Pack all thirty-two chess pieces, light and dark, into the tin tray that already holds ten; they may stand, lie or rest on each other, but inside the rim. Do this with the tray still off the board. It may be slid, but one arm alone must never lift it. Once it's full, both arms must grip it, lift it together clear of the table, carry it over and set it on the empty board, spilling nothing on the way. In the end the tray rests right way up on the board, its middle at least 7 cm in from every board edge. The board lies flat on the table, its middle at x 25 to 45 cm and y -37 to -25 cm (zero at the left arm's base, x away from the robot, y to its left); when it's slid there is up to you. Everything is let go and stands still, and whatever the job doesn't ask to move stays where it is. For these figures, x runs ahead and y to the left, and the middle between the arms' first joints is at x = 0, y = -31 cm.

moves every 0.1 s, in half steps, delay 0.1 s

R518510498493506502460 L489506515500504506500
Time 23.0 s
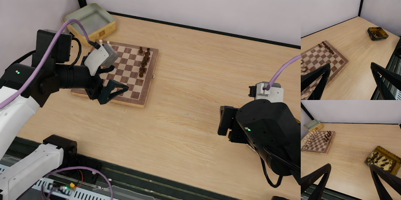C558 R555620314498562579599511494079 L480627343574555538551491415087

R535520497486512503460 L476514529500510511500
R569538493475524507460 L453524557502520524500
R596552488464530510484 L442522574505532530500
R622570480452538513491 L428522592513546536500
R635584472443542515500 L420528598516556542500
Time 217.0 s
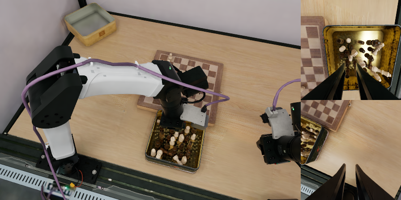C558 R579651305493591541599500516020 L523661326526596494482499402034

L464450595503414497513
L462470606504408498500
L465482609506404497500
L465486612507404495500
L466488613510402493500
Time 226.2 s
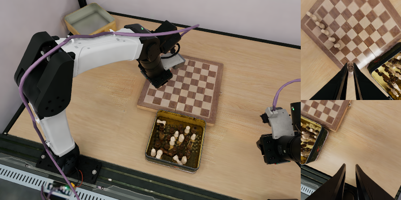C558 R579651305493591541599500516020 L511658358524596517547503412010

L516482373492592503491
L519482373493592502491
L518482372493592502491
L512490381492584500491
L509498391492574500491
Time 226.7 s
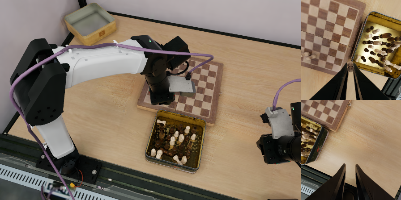C558 R579651305493591541599500516020 L515659337524597500491502400010

L502510415493550499491
L500518435494530497491
L500512456494516495491
L508502474495508490491
L513488483497506489491
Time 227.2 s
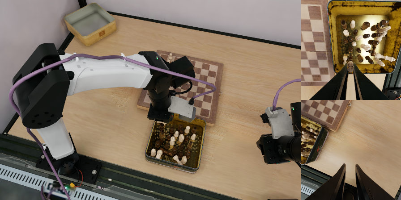C558 R579651305493591541599500516020 L513665330520598494476499403010

L515480484497504489491
L511478483495504490491
L509478481495504490491
L509480481495504490491
L508480480494504492491
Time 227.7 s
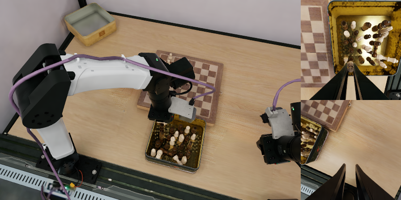C558 R579651305493591541599500516020 L514665330521598495476500403010

L508478480494504492491
L508478480494504492491
L508478480494504492491
L506478481494504492491
L506478481494504492491
L506478481495504493491
L506478481495504493491
L506478481495504493491
L506478481495504493491
L506478481495504493491
L505480483495504493491
L504484487497502494491
L500492492
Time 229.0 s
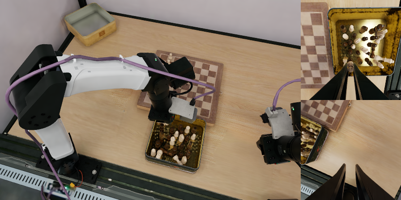C558 R579651305493591541599500516020 L515663328525597493474500403010

L500498494
L498500496
L498500496
L498500496
L498500496
L498500496
L498516496
L497532497
L496546499
L501554501
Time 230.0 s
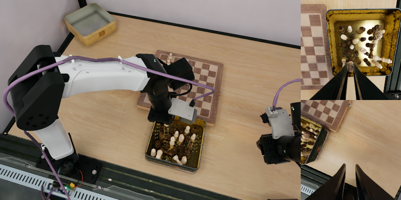C558 R579651305493591541599500516020 L514665327524597492474499404010

L509550505
L512546508
L510542507
L509538505
L507528504
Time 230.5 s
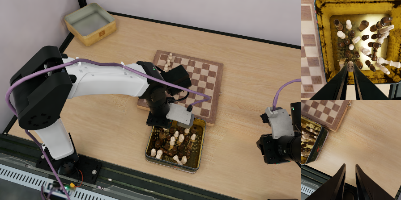C558 R579651305493591541599500516020 L514671327525597493474500404010

L506522503
L504520501499500501514
L501520501497500503510
L501520501497500503509
L501520501
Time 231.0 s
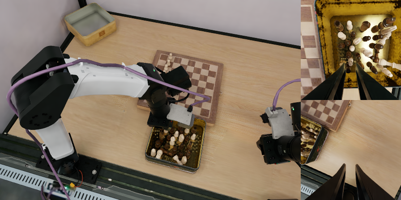C558 R579651305493591541599500516020 L515671327526596493474500404020

L500520503
L500520503
L500508503
L500498503
L500474503
L502452504
L505424518500490500500
L504406531501480499500
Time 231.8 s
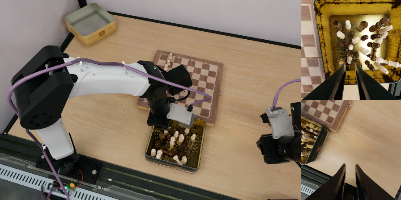C558 R579651305493591541599500516020 L516665327525597492474499403020

L495418555500454497522
L486438580500432497522
L478468600500414500515
L479486611503406500500
L486492618504404498500
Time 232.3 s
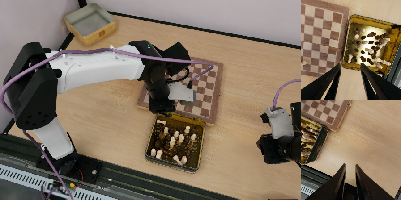C558 R579651305493591541599500516020 L514657338528596500506498400041

L491494625507402495500
L495496632508400494500
L498502635508400494500
L497504633510406495500
L495502635510412495500
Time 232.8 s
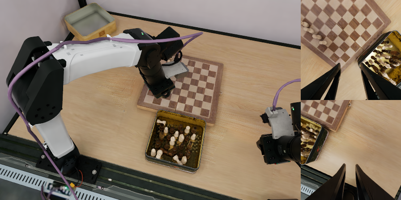C558 R579651305493591541599500516020 L511657355524596514556498417041

L495504629508436497500
L493506622510458498500
L494514604508476500500
L496520586508486500500
L501520564508492500500
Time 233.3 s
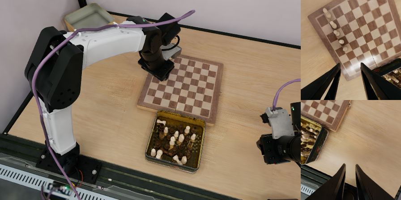C558 R579651305493591541599500516020 L510659372521596520575498434041

L503518552508494500500
L504510542510496501500
L503504538510496501500
L503502535510496501500
L503502535510496501500
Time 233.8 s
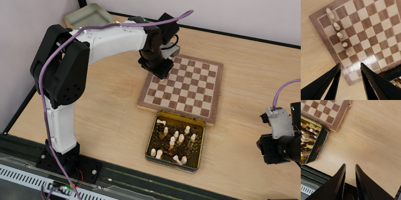C558 R579651305493591541599500516020 L510661374521596521576498435041

L503502535510496501500
L501502534508496500500
L501502534508496500500
L501502534507496501500
L500502533509496503500
L500502533509496503500
L500502533509496503500
L500504533509496503500
L500502533507496501500
L500504533507496501500
L500502533507496501500
L500504533509496503500
L500504533509496503500
L500502533509496503500
L500504533507496501500
L500502533507496501500
L500502533507496501500
L500504533509496503500
L500502533509496503500
L500504533509496503500
L500504533507496501500
L500502533507496501500
L500502533507496501500
L500502533509496503500
L500504533509496503500
L500504533509496503500
L500504533509496503500
L500504533507496501500
L500502533507496501500
L500502530507496501500
L498500526507496501500
L498498526507496501500
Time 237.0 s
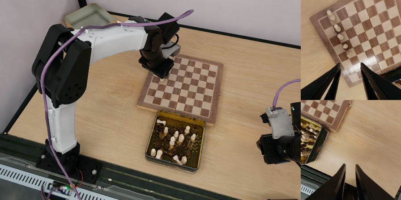C558 R579651305493591541599500516020 L511661375521595521576498435041

L499498524507496501500
L499498524507496501500
L499498524507498501500
L499498524507498501500
L499498524507496501500
L499498524507496501500
L499498524507496501500
L502514524507498501500
L504530525507498501500
L504546525507498501500
L502560521
L498564517
L498558517
L498546517
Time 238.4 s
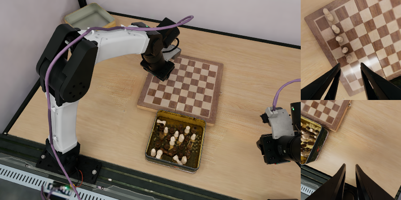C558 R579651305493591541599500516020 L512669377522595523576498435041

L498538517
L496530513
L495524512
L492522509
L490522507
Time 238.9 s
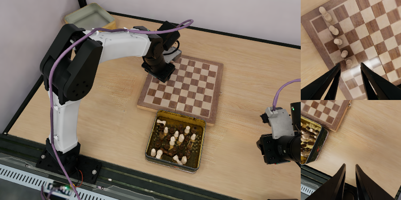C558 R579651305493591541599500516020 L513670378523594524576498435041

L489522506
L489522506
L490520505
L490516505
L492514506
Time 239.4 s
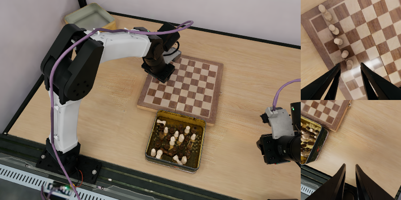C558 R579651305493591541599500516020 L513671378522595524576499435041

L493514505
L492514503
L492514503
L493514505
L492514503
L493514505
L492514503
L492514503
L492514503
L493514505
L493514505
L493512505
L494510503
L494508503
L494508503
L494508503
L494508503
L494508503
L496506502
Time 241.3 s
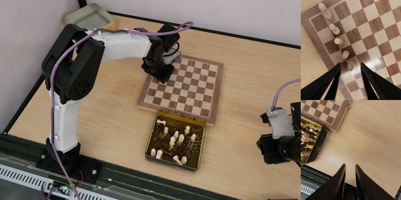C558 R579651305493591541599500516020 L512673379521595524576500436041

L496504502
hold
hold
hold
hold
L499498501499500499460
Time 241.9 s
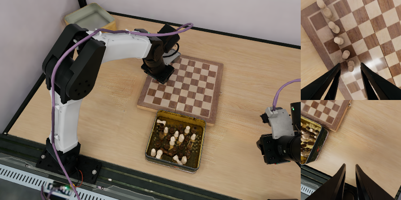C558 R579651305493591541599500516020 L512673379520595525576500436033

L499498501499500499460
L500498500500500500475
L501498499500500500490
L503498497499500499490
L501498499499500499490
L501484496
L501470496
L500444492
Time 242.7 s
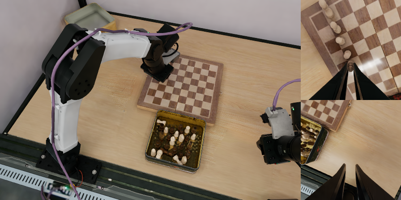C558 R579651305493591541599500516020 L511673379520595524577500436010

L500416489
L506396470501518499490
L514380450503534497490
L522396420503558497490
L530418397500574497490
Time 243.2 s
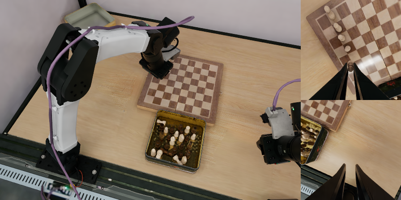C558 R579651305493591541599500516020 L510663375519596522571502429010

L539446381499586499490
L538466371494590500490
L532480369493590502490
L528482367493590502490
L526478369493590502490
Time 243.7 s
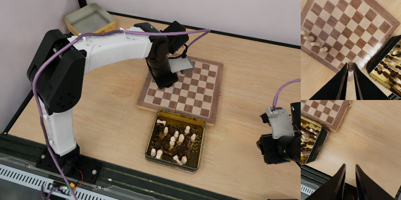C558 R579651305493591541599500516020 L517660355525597508522502403010

L526474369494592500490
L524482377494584500490
L521490386493576499490
L512502410493552499490
L506512429491530497490
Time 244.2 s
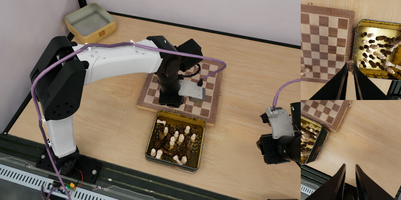C558 R579651305493591541599500516020 L522660338523597497480501402010

L501514452493516496490
L506506467494508495490
L512492478495506490490
L513482480495506490490
L511482480497504492490
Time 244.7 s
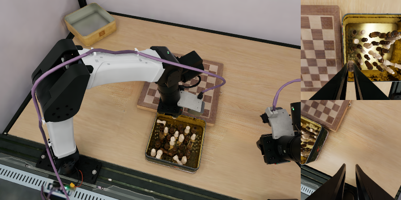C558 R579651305493591541599500516020 L521665335522597494476500403010

L508482477495504493490
L508482477495504493490
L506482479494504495490
L506480479495504493490
L506480479494504495490
L506480479494504495490
L506480479494504495490
L506480479494504495490
L506480479494504495490
L505482480494504495490
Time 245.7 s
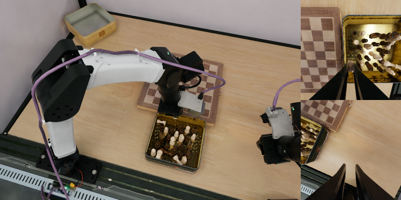C558 R579651305493591541599500516020 L522665334523597493475499403010

L504482484497502494490
L501484490
L500488494
L498494496
L498496496
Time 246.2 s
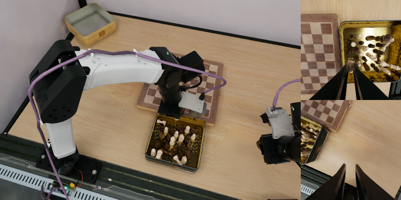C558 R579651305493591541599500516020 L523663333524597493474499404010

L498496496
L498496496
L498496496
L498496496
L497496497
L497496497
hold
L496502499
L497518497
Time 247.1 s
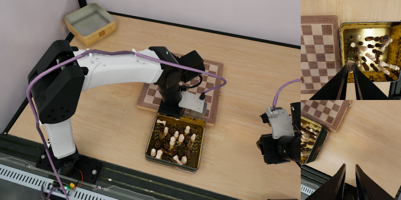C558 R579651305493591541599500516020 L522663332525597492473499404010

L499532499
L499544499
L506548503
L510546504
L513544507
L513540507
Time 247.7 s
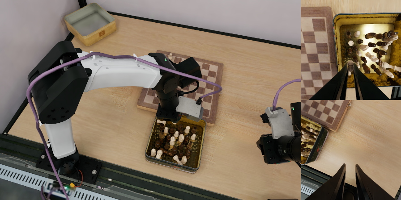C558 R579651305493591541599500516020 L521669332525597492473499404010

L510538507
L507534504
L506530503
L504526504497498503514
L503524503497498503510
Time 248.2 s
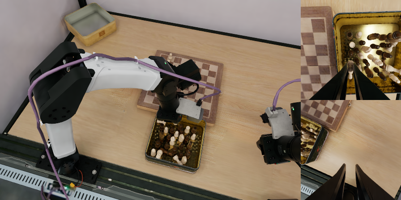C558 R579651305493591541599500516020 L522670332526596493473500404010

L503524503497498503509
L503524503
L503524503
L502524504
L500512503
L500502503
L500478503
L502454504
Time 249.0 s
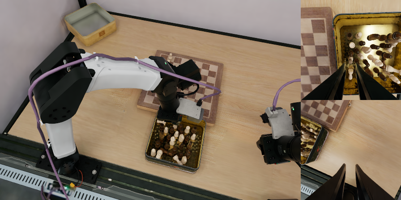C558 R579651305493591541599500516020 L522670331525597492473499404020

L504426520499488501500
L503408535501478499500
L491422560501454499522
L479442584501432499522
L471470604501414499514
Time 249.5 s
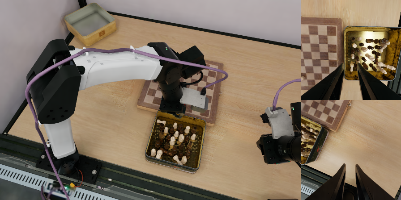C558 R579651305493591541599500516020 L523658336528596495486499401041

L472488616503408500500
L478494621506404497500
L484494627508404494500
L488496633510402493500
L490498638511402494500
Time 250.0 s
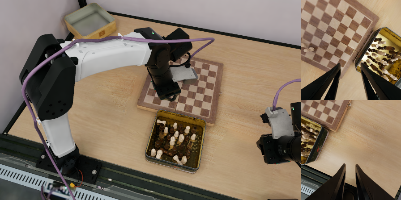C558 R579651305493591541599500516020 L516656355526596510543498410041

L488506639511408494500
L485510639510414495500
L485512631508438497500
L486512624510460498500
L490518605508478500500
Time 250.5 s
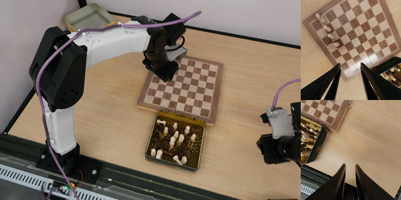C558 R579651305493591541599500516020 L514658372522595520573497432041

L492524588510488501500
L498524567509492503500
L503524552510496501500
L504514542510498501500
L504508539510498501500
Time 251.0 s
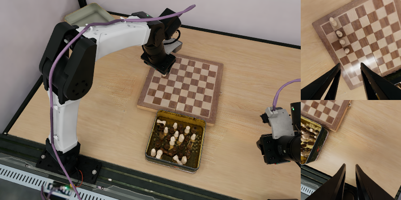C558 R579651305493591541599500516020 L513661379521595521576497435041

L501508537510498501500
L499508537509496503500
L499508537509496503500
L497508535509496503500
L497508535509496503500
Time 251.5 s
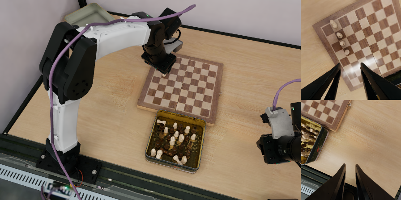C558 R579651305493591541599500516020 L513661379522595521576497435041

L497508535509496503500
L498508534509496503500
L498508534509496503500
L498508531507498501500
L501504528507498501500
L500502527507498501500
L499504524506498503500
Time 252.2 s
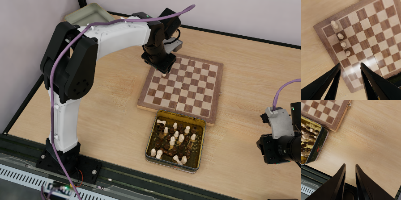C558 R579651305493591541599500516020 L513662380522595522576497435041

L499504524506498503500
L499504524506498503500
L499504524506498503500
L499502524506498503500
L499502521506498503500
L498500517
L499500516
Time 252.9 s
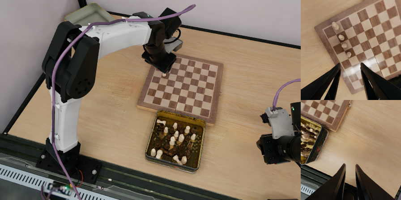C558 R579651305493591541599500516020 L513662381521595523576498436041

L499500516
L499500516
L499500516
L499500516
L499500513
L499502510
L500502506
hold
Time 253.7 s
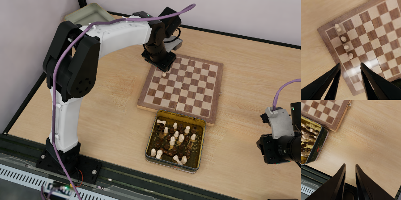C558 R579651305493591541599500516020 L513662383520595524577500436041

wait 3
L502514504
L503528506
L505544507
L503554506
L499558501
